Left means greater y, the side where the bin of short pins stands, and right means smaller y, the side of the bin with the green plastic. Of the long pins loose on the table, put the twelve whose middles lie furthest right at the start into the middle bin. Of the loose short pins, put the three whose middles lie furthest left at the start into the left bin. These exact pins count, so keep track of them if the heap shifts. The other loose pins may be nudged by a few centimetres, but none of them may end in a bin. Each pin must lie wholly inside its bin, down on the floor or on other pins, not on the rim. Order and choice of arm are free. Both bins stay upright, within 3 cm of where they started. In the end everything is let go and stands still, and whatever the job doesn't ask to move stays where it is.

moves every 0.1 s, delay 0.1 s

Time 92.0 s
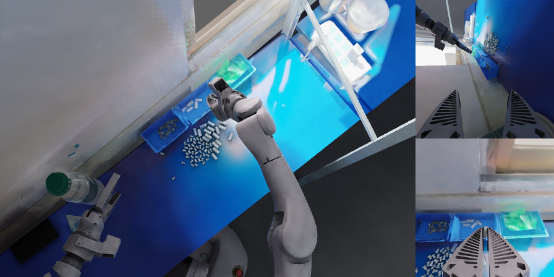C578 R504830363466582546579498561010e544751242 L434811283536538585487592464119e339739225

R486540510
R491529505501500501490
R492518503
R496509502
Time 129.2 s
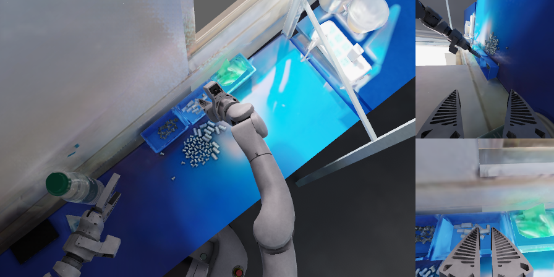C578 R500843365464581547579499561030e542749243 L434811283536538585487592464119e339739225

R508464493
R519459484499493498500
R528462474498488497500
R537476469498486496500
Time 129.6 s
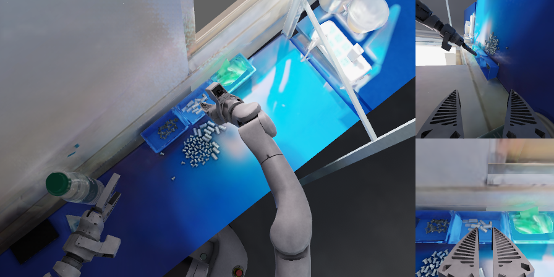C578 R504832356461583541572500570032e553741240 L434811283536538585487592464119e339739225

R539489466498485496500
R536503465498485497500e527499481
R533511467498485497500e522507482
R522526472497487498500
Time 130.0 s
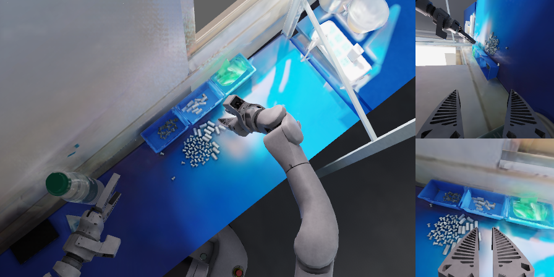C578 R518832341458586528553498584032e563737234 L434811283536538585487592464119e339739225

R513531481498489498500
R504524491499493499500
R498517497499496500500
R497509500
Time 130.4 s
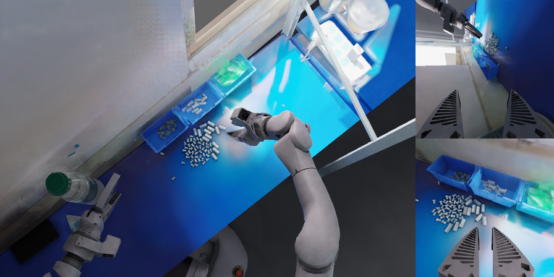C578 R521842336457588522544499590032e564741233 L434811283536538585487592464119e339739225

R498503500
hold
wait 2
R491506505498501495487
R481511510495501491487
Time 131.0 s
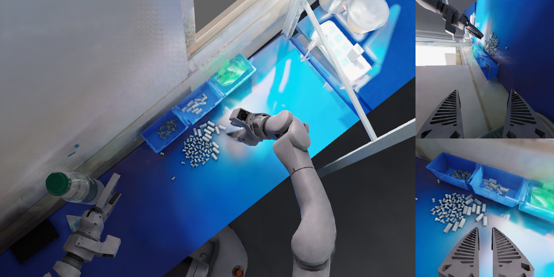C578 R520844336458588521543499590028e562743234 L434811283536538585487592464119e339739225

R484510508497500494495
R491509503
R500509500
R500508500
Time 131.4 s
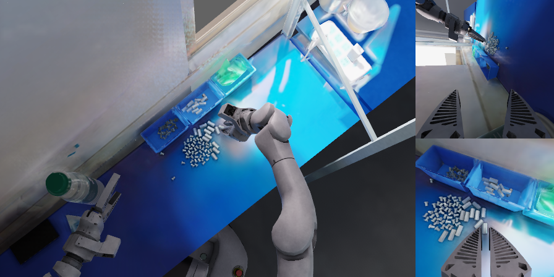C578 R516848339464591518543500590018e553745239 L434811283536538585487592464119e339739225

R500506501
R500504501
hold
hold
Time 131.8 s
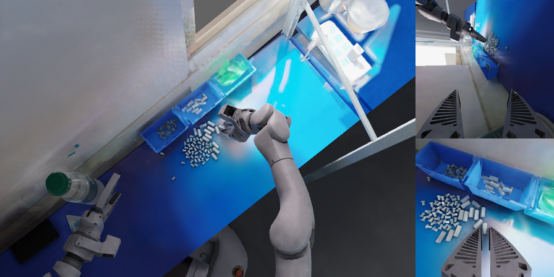C578 R515849339464591518544500590018e552746240 L434811283536538585487592464119e339739225

hold
hold
R500500500500501500488
R500500500500501500488
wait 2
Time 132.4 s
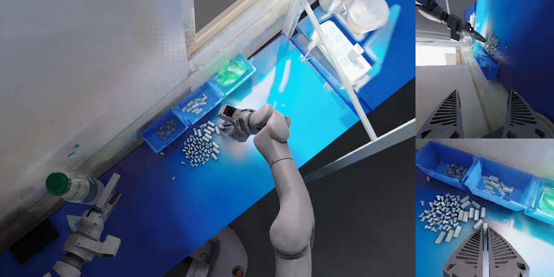C578 R515850339464591518544499590010e553745239 L434811283536538585487592464119e339739225

hold
R500486501500502500491
R499472502501504501491
R494451513503511504491
R491440522505517507491
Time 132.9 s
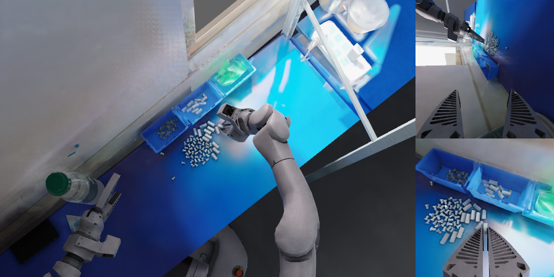C578 R513841341463590522550499587010e555741239 L434811283536538585487592464119e339739225

R483448534506518507491
R478461541505519506491
R473495540505518507491e474523511
R471527536505517507491e469541507
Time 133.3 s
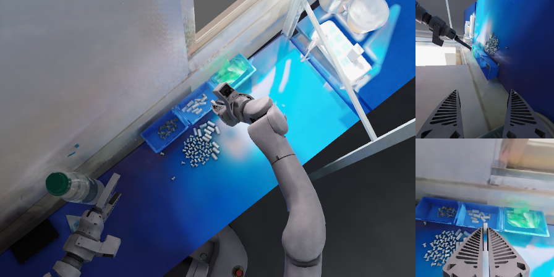C578 R505822359462582542571496570010e552740241 L434811283536538585487592464119e339739225

R481552517500512505491
R483550506499506504491
R488533505500503502491
R492522503
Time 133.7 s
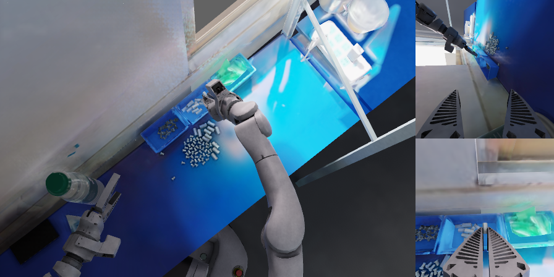C578 R501840365464580548579499561010e543751242 L434811283536538585487592464119e339739225

R496510502
R497503499
hold
hold
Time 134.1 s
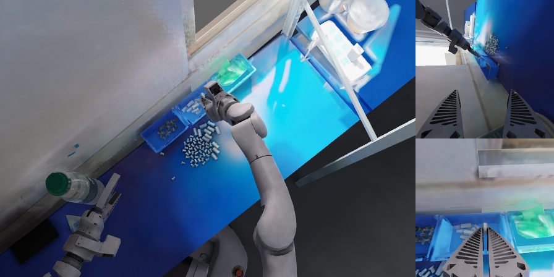C578 R500843365464580548579499561010e540754242 L434811283536538585487592464119e339739225

hold
hold
R500496499500500500521
R501493499500500500521
R505479495499501500516
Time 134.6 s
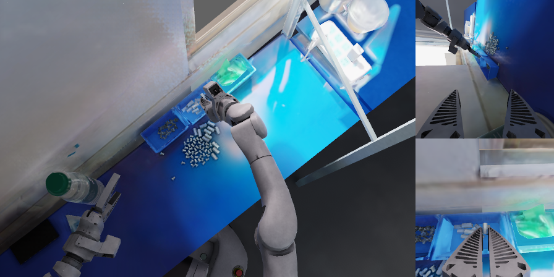C578 R500843365464581547579499561027e542752242 L434811283536538585487592464119e339739225

R507465492
R515461480498499498500
R522464468496499497500
R526478460496499496500
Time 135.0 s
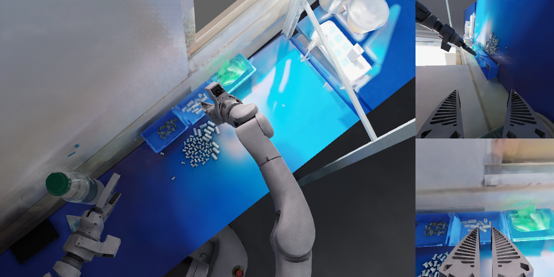C578 R503832358465582545579500562028e551747240 L434811283536538585487592464119e339739225

R527492454496499496500
R526508452495499496500e530505477
R525516454494499496500e524510478
R518532462494499496500
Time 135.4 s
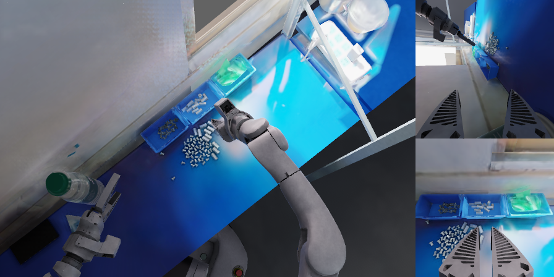C578 R512830340469587539577499564028e564744232 L434811283536538585487592464119e339739225

R512534476496499497500
R505527488497499498500
R500517497
R498508500
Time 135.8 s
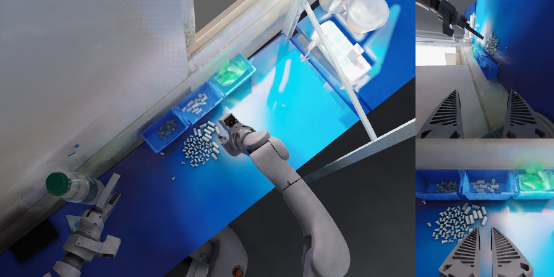C578 R517842331472590534576499565028e567749228 L434811283536538585487592464119e339739225

R498503499
hold
hold
R492507508
R485513515499500500500
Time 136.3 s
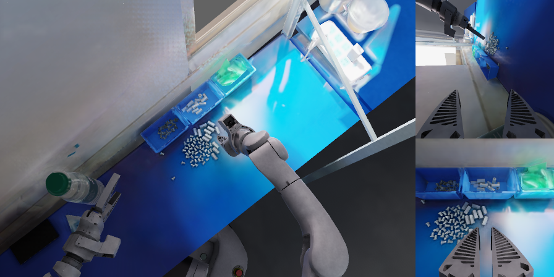C578 R516843332472590534576499565028e566750229 L434811283536538585487592464119e339739225

R487512510
R492508504
R497507501
R499507500
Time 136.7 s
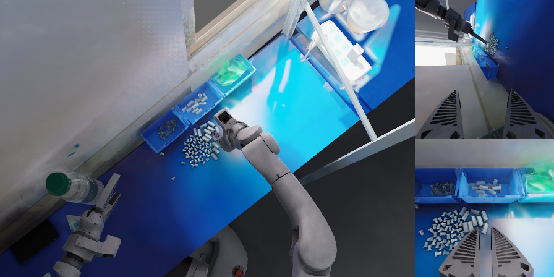C578 R512847335472590533576500565028e561751232 L434811283536538585487592464119e339739225

R499506500
R499504500
R499502500
hold
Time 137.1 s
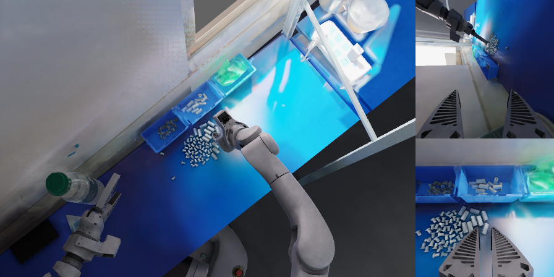C578 R512849336472590533576500565028e560752232 L434811283536538585487592464119e339739225

hold
hold
R500500500500500500478
R500500500500500500478
R500500500500500500493
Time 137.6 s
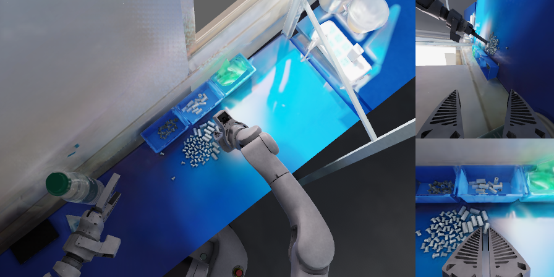C578 R512849336472590533576500565012e560752233 L434811283536538585487592464119e339739225

hold
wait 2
R500486501
R500473502501501501490
R497451513504502503490
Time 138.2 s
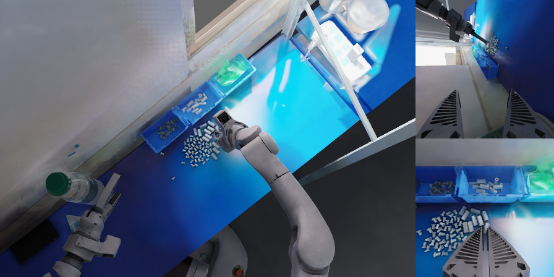C578 R512847336472590533576500565010e560751233 L434811283536538585487592464119e339739225

R497440522505502503490
R493445537506502504490
R489455549506502505490
R485488553507502505490
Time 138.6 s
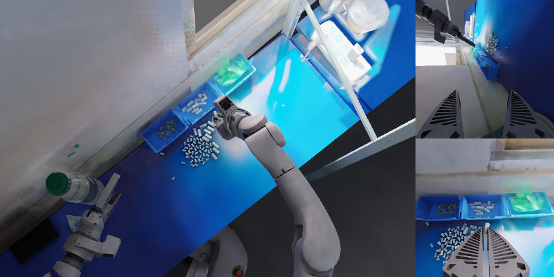C578 R510827346468586540578500562010e559745236 L434811283536538585487592464119e339739225

R481517552507502504490
R482538530503501503491e462529510
R484541515502500503491
R488535505
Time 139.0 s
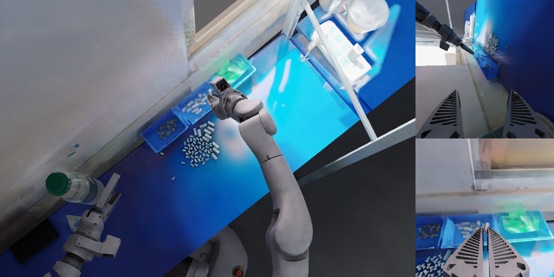C578 R505833364465581547580499561010e545750242 L434811283536538585487592464119e339739225

R493524502
R496510502
R497503500
hold
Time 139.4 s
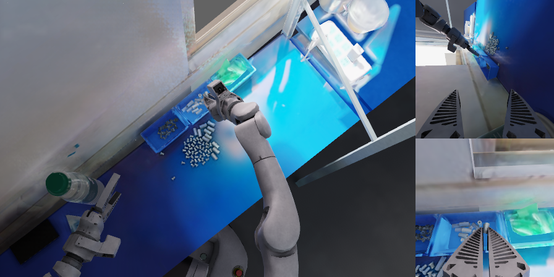C578 R503841365464580547580500561010e540755242 L434811283536538585487592464119e339739225

hold
hold
hold
R501496500500501500514
R502493499500501500510
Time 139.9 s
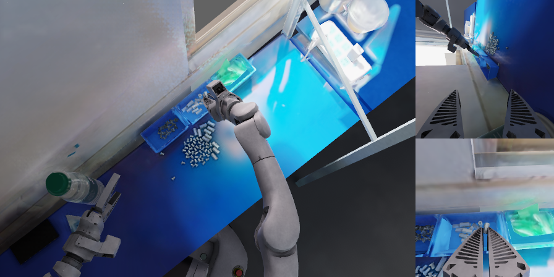C578 R502841365465580548580499561011e542755241 L434811283536538585487592464119e339739225

R503479492500505501508
R505465488500509501500
R507460479499516500500
R506460472499523500500
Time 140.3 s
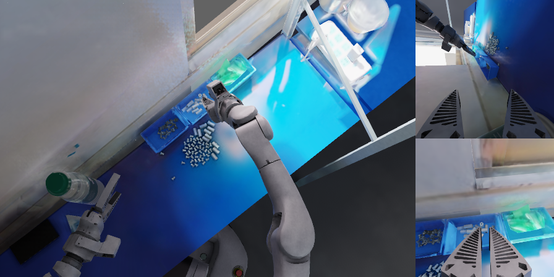C578 R504828363470579553587500549018e548755239 L434811283536538585487592464119e339739225

R501470458497525501500
R498472448497528501500e501538481
R496476438497531501500e533504477
R495478428497536500500e560438482
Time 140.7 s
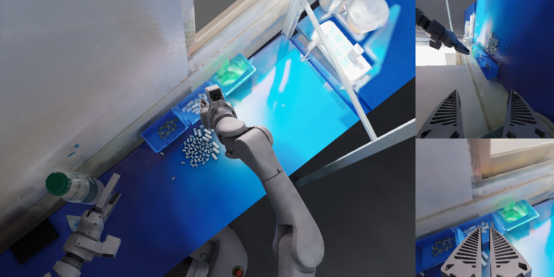C578 R501820353482578559597503526018e553756235 L434811283536538585487592464119e339739225

R504498431496540500500e553408494
R521517436495546500500e528394508
R537543452494550500500e498411520
R548559469494553499500e471437528
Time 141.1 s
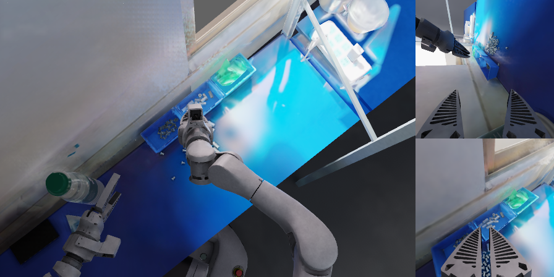C578 R491820340492579561600507505018e559745235 L434811283536538585487592464119e339739225

R554560485496550497500e458463530
R549553499499543495500e451487527
R532532508502529496500e459498520
R502510510503511499500
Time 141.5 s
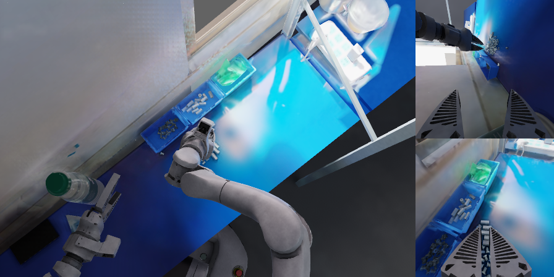C578 R507842333526582552587504451018e549735243 L434811283536538585487592464119e339739225

R497503505501503500500
R500504499
R501502498
R501502498
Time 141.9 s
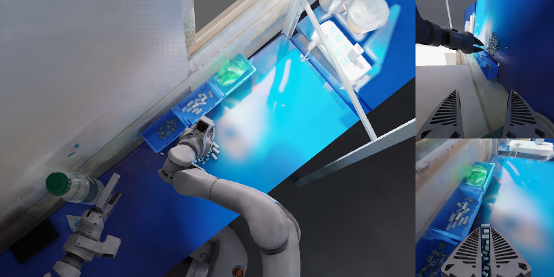C578 R506842335527581552586505449018e544736245 L434811283536538585487592464119e339739225

R501502498
R501501499
R500501499
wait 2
R503501504497499504514
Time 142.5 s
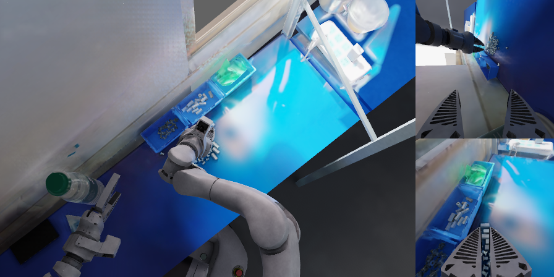C578 R506843334527581552586505449018e545736245 L434811283536538585487592464119e339739225

R506501508494498507514
R509499512494498508508
R509498513494498508500
R507501511497499504500e503499499
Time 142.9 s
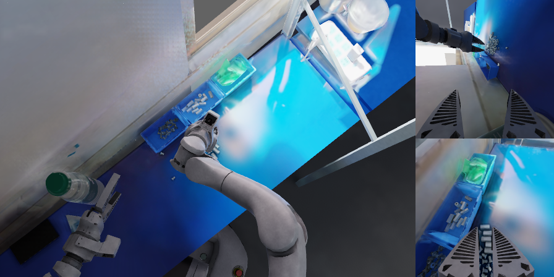C578 R508844337518587546586509450031e548736243 L434811283536538585487592464119e339739225

R504504507
R499504503
R498505501
R498506501
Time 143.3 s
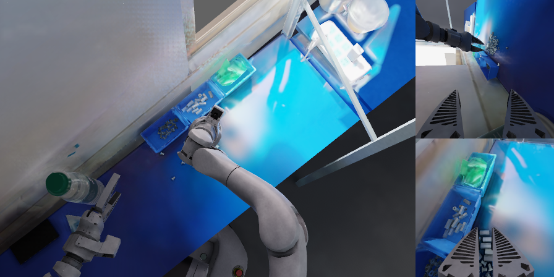C578 R510846340516588545586510450031e548737243 L434811283536538585487592464119e339739225

R499507501
R499506501
R499505501
R499505501
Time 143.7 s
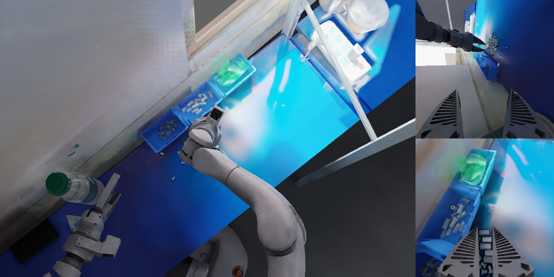C578 R510848340516588544586510449031e548738243 L434811283536538585487592464119e339739225

R499503501
hold
R499499502
R499499502
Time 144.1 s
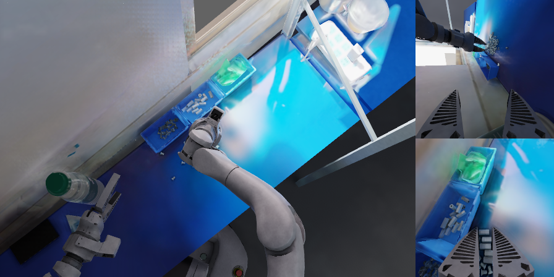C578 R510849340516588544586510450031e547738243 L434811283536538585487592464119e339739225

hold
hold
hold
R500500500500500500486
